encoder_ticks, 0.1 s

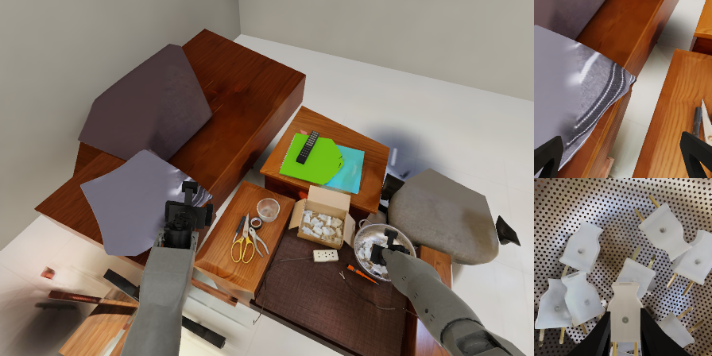R joints -14 -21 21 41 -49 -27 -14, 540 -407 49, 35 -13 -93, -35 -94 0, 21. L joints -6 9 -1 -97 -1 40 -1, 598 284 349, 78 9 -62, -2 -99 -17, 89. Torso joints -310. Base. Camera 159 60 1080, 60 -2 -80, -1 -100 1
1894,1808,2283,2511,1493,1736,1886,21,1985,2151,2035,947,2041,2507,2040,89,-310,0,0,2048

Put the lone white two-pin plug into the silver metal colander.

1881,1810,2292,2486,1501,1747,1904,0,1985,2151,2035,947,2041,2507,2040,90,-310,0,0,2048
